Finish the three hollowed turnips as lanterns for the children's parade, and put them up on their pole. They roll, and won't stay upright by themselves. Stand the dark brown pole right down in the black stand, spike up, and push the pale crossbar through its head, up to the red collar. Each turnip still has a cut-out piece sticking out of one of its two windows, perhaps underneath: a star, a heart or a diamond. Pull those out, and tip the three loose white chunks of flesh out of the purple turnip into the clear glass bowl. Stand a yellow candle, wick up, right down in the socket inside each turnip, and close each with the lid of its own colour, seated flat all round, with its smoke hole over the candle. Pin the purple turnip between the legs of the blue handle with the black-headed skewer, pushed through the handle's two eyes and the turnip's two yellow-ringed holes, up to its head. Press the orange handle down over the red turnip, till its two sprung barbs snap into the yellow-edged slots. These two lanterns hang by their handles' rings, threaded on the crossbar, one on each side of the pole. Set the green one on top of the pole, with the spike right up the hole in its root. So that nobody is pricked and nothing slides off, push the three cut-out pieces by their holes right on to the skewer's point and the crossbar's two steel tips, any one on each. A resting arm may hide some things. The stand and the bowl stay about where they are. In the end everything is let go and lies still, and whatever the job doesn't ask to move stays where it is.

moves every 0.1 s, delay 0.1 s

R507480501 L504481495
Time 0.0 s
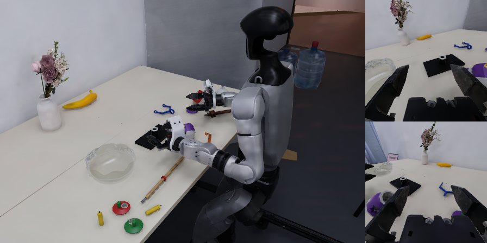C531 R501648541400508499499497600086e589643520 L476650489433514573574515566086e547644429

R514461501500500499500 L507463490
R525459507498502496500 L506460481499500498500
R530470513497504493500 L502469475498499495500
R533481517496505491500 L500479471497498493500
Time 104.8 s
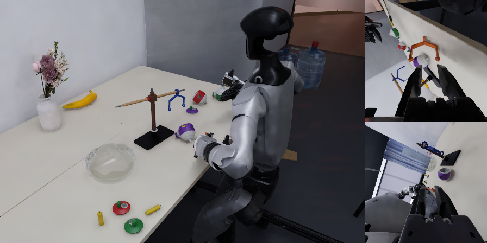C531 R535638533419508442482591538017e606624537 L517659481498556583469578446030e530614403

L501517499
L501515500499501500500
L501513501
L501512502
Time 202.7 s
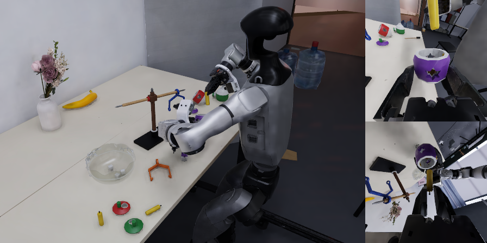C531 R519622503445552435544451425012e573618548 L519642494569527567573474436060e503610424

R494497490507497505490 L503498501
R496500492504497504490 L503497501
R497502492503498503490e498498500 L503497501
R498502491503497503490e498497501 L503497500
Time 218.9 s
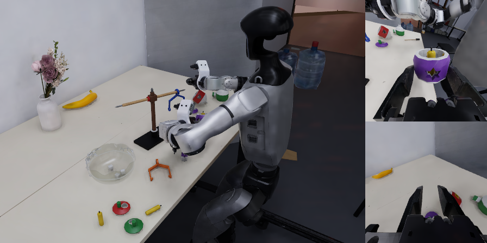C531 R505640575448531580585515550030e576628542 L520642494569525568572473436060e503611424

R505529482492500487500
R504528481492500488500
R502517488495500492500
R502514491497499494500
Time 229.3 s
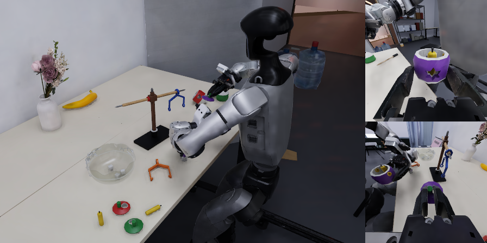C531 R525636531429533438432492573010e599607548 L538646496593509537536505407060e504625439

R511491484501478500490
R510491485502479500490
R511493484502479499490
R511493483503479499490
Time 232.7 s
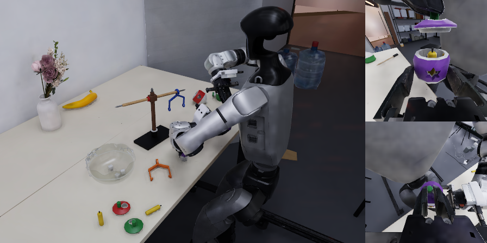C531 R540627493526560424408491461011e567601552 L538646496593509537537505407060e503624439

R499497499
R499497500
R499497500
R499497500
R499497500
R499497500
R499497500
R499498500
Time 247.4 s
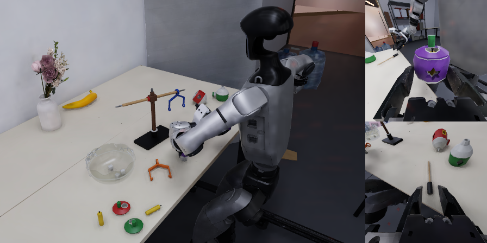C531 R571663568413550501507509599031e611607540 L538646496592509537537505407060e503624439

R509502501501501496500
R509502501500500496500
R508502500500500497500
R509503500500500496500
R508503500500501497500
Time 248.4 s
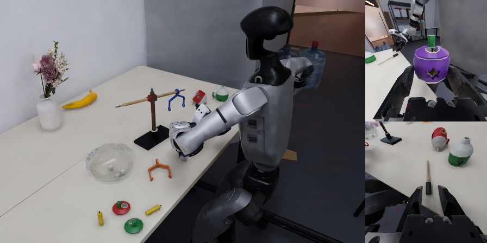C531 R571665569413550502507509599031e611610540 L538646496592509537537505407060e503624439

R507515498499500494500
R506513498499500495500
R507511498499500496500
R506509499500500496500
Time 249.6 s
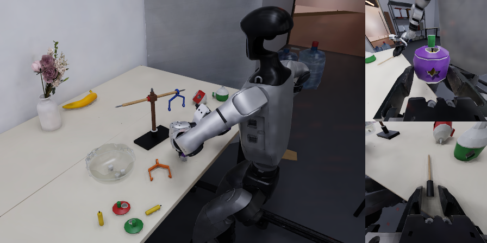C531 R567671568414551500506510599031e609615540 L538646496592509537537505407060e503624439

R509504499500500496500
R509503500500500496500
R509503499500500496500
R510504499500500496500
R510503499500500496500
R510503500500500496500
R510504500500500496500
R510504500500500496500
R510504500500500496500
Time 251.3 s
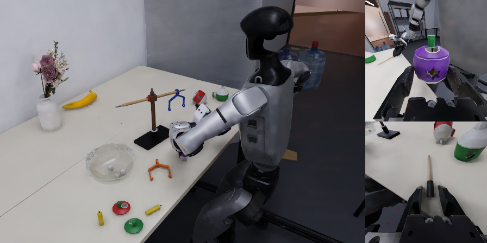C531 R567671568414551500506510599031e609615540 L538646496592509537537505407060e503624439

R510504500500500496500
R509504499499500497500
R509504499499500497500
R510504499499501496500
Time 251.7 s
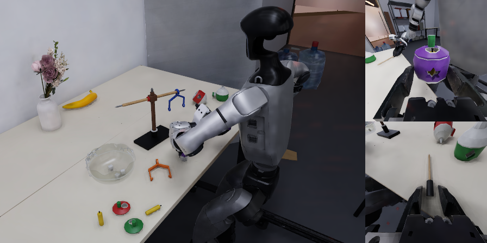C531 R568671568414552500505510599031e608615540 L538646496592509537537505407060e503624439

R511505499499502496500
R510505499499502496500
R510504500500501496500
R510504499499501496500
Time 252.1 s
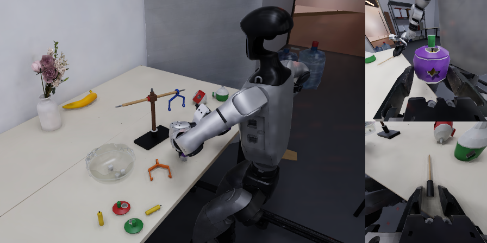C531 R567671568414551500506510599031e608615540 L538646496592509537537505407060e503624439

R510504499499501496500
R511504499499501496500
R511504499500501496500
R511504499500501496500
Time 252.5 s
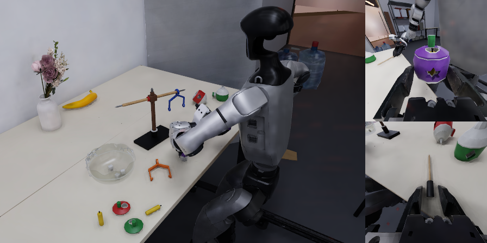C531 R567671568414551500506510599031e608615540 L538646496592509537537505407060e503624439

R511504499499500496500
R511504499499500496500
R511504500499501495500
R510505500500501496500
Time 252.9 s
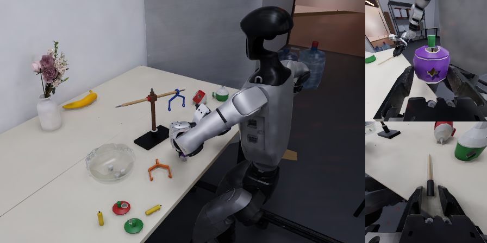C531 R568671568414552499505510599031e609615540 L538646496592509537537505407060e503624439

R510504499499501496500
R510504500500501496500
R511505499499501496500
R510504499499501496500
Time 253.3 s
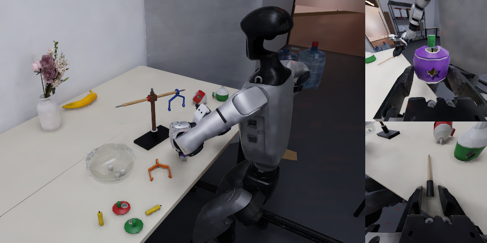C531 R567671568414551500506510599031e609615540 L538646496592509537537505407060e503624439

R511504499500501496500
R510505499499501496500
R510504499500500496500
R511504499499500496500
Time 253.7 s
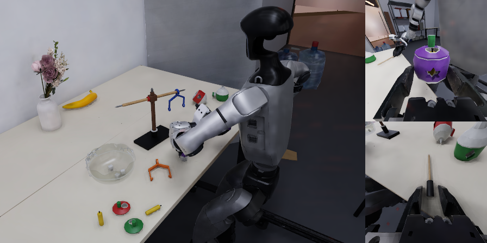C531 R567671568414551500506510599031e609615540 L538646496592509537537505407060e503624439

R511505499499500496500
R511505500500501496500
R510505500500501496500
R510504499499501496500
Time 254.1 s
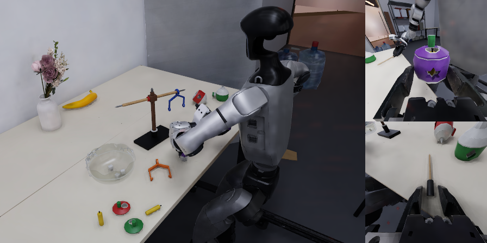C531 R568671568414552499505510599031e608615540 L538646496592509537537505407060e503624439

R510504498499501496500
R510505498499501496500
R510504499499501496469
R510504499500501496469
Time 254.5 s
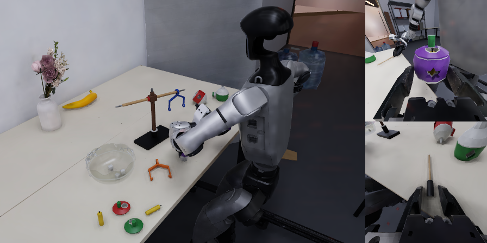C531 R567671568414552500506510599024e609615540 L538646496592509537537505407060e503624439

R510504499500500496483
R510504499500500496487
R510504499500500496487
R510504499500500496487
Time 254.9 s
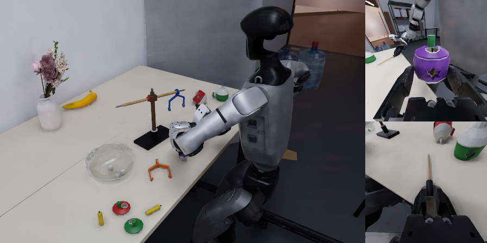C531 R568671568414552500506510599014e609614540 L538646496592509537537505407060e503624439

R510504499499500496490
R510504499500500496490
R510504499500500496490
R510504499500500496490
R510504499500501496490
R510504500500501496490
R510504499499500496490
R510504499500500496490
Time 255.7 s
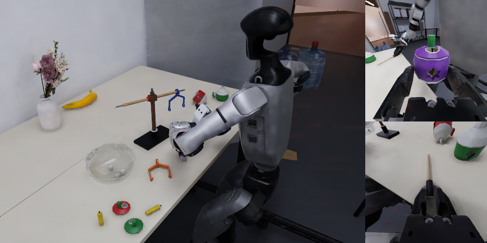C531 R567671568414552500507510599014e609614540 L538646496592509537537505407060e503624439

R511504499500500496490
R510504499500500496490
R510504499500500496490
R510504499500500496490
R510504499500501496490
R510504500500501496490
R510504499499500496490
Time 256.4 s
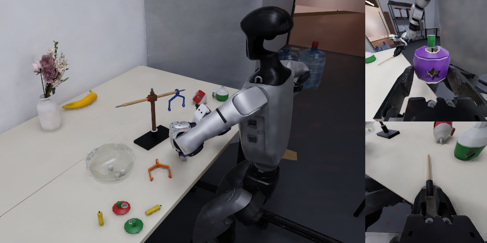C531 R567671568414552500506510599014e609614540 L538646496592509537537505407060e503624439

R510504499499500496490
R511504499500500496490
R510504499500500496490
R510504499500500496490
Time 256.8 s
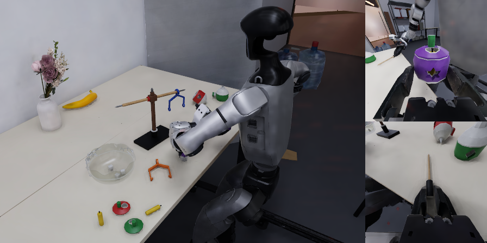C531 R568671568415552500506510599014e609614540 L538646496592509537537505407060e503624439

R510504499500500496490
R510504500500501496490
R510504500500501496490
R509504500500501497490
R509504499499500497490
R509504499499500497490
R508504499499501497490
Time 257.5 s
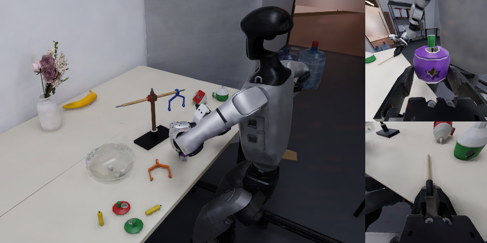C531 R568671568415552500506509599014e609614540 L538646496592509537537505407060e503624439

R507504499499501497490
R507504499499501497490
R506489498498501498490 L494501504501492499490
R505474497497501499490 L488501507501484499490
R498467493493501506490 L484501510502478499490
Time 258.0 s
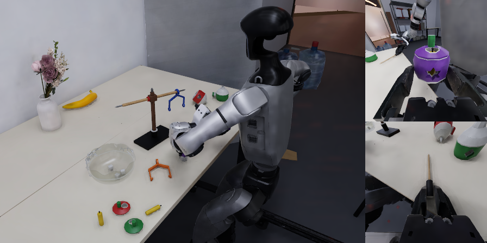C531 R570670567416554499506510599014e609612540 L537647497590509542542504409060e503624438

R487468491490501514490 L484500510503478500490
R482470489489499518490 L485500510503478500490
R482470489489498519490 L484500510502478500490
R479470487491495519490 L485499510502479500490
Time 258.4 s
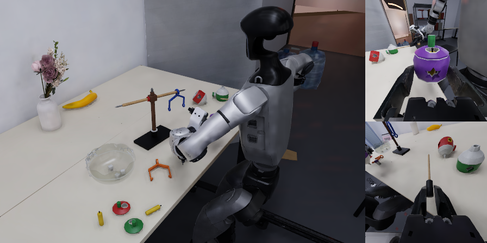C531 R565659564409540493502522597014e611606541 L531647501575507565565505424060e505624432

R477470486494493518490e505504495 L485499509503480500490
R484480489496495512490e507505494 L490499506502486500490
R480481488502492509490 L490499506502486500490
R473480487506489509490 L489499506502484500490
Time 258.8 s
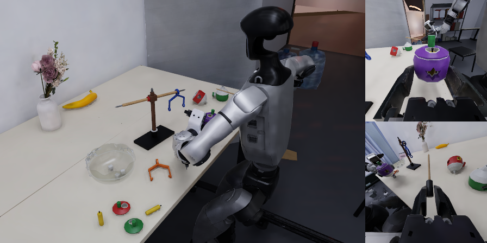C531 R558650560403521485491529595014e612607540 L526648504559506581580506441060e507624428

R477484487506490508490 L491500504501486500490
R477488488510489504490 L490500506502485501490
R475491487515488501490 L488500507502482500490
R472494486518487498490 L485501508502479500490
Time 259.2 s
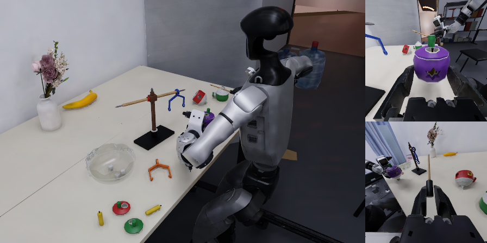C531 R549644556404514474477518596014e610607541 L522648506542505591591506458060e509624426

R474499486519488496490 L485500508502479500490
R476502488519489494490 L485500508502479500490
R477505489519489493490 L486500508502479500490e513511495
R479507490519490491490 L486500508502478500490e514513497
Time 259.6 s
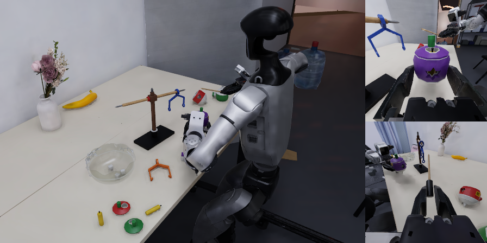C531 R539642551409524465463497593014e606605545 L515649509516503599599505484060e512627424

R479509491519491491490 L484500508502478501490
R480510492520492491490 L484499509502479501490
R480511493520492491490 L485500508501479500490
R489508496513495493490 L486500507501478500490
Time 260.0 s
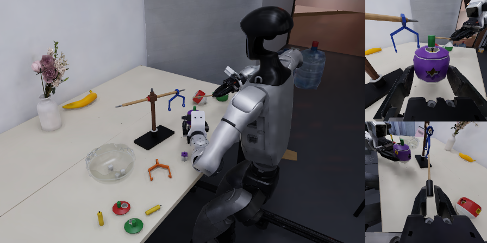C531 R530645548416540463452480585014e602602547 L509649512488501599599504512060e516631425

R497505499506498496490 L486500506501478501490
R501502501 L486500507501478501490
L487501506501480501490
L492501504501487501490
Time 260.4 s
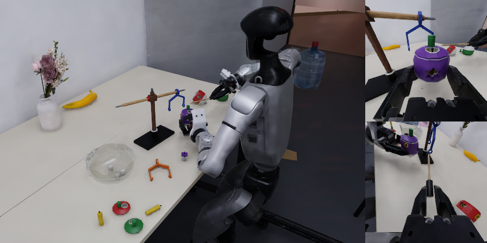C531 R529647547420547463448476582014e601602548 L503649515461500592592503539060e519636428

L494502503500492501490
L496502503500495501490
L497500505500496501490
L496499506500496501490
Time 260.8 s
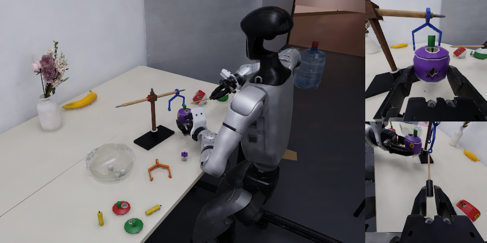C531 R529647547420547463448476582014e601602548 L500650516451500587587503549060e521639431

L497499507500496501490
L497500506500496501490
L499499504
L501499502
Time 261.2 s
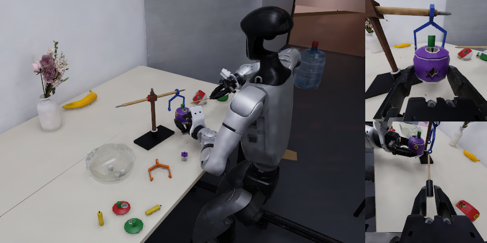C531 R529647547420547464448475582014e601602548 L498650518446500584584502554060e521640434

L503498501
L503498501
L504498501
L504497502
L504497501
L504497501
L504497501
L504497501
L504497501
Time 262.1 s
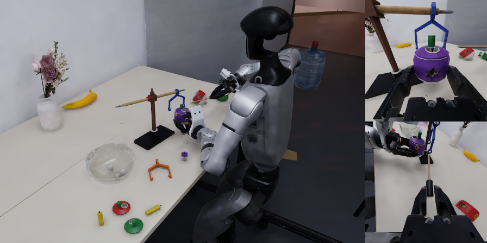C531 R529646547420547464448475582014e601602548 L497651518446500584584503554060e521640435

L504498501
L503499501
L502500501
L502500500
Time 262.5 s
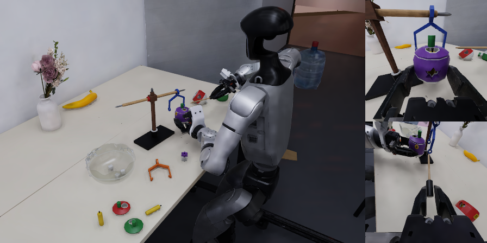C531 R529646547420547464448475582014e601602548 L498650518446499584584504554060e522640435

L502500500
L502500500
L502501501
L502501501
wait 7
R494502499500499500490 L497500504500499501490
R489503499500498501490 L494499509500497501490
R485504500500497501490 L491499513499496502490
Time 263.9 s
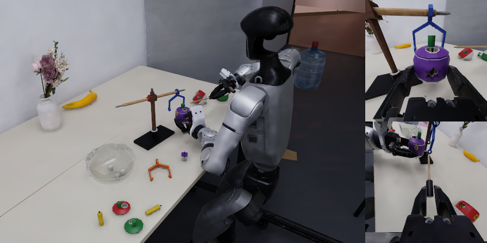C531 R527646547420546463448475582014e600603548 L498650519446499584584504554060e522640436

R486507501499497499490 L489500512499496502490
R492506501 L488501511498497502490
R498505500 L489501510
R501504499 L491500509
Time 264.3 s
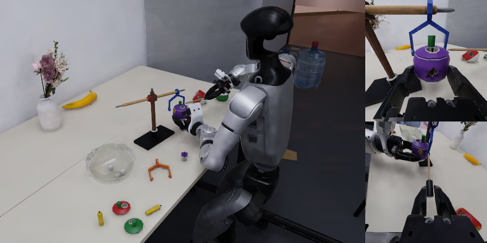C531 R523647547420546460446475580014e597607549 L495650524443498582582506557060e521641440

R500502499 L493501505
R500502499 L494500505
L493499506
L493498508
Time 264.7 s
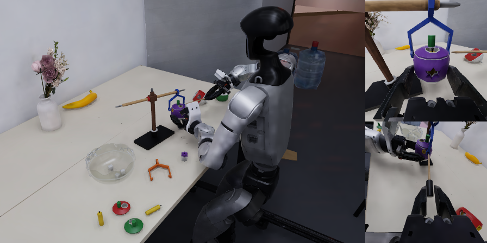C531 R523648547421546461446475580014e597607549 L493650526443499582582506557060e521641443

L492499507
L494500504
L496499502
L498498501
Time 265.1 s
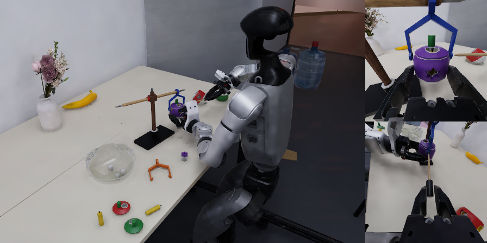C531 R523648547421547460445476580014e597607549 L492651528443499582582507557060e520641445

L498497501
L498497501
L498497501
L498497501
L498497501
L498497501
L498497501
L498498501
L498497501
L498498501
L499498501
L499498501
L499498501
L499498501
L499498501
L499498500
hold
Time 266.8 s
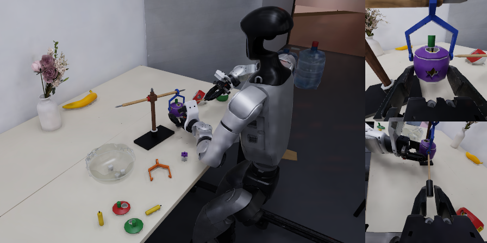C531 R523648547421546460445475580014e597607549 L491650528442499582582506557060e520641445

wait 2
R500500499
R499501499
R499501498
R498501498
R498501498
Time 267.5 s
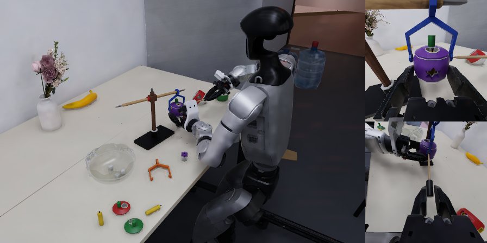C531 R523648547421546460445475580014e597608549 L492650528443499582582506557060e520641445

R497501497
R497501497
R497501497
R497500497500500501490
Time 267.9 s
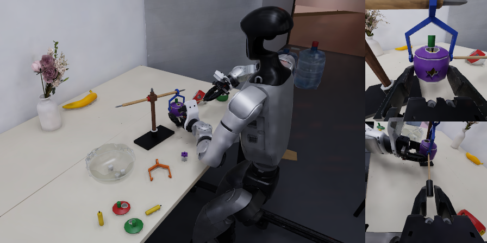C531 R522648546421546460445475580014e597608549 L492650528443499582582506557060e520641445

R496500497
R496500497
R496500497
R497501497
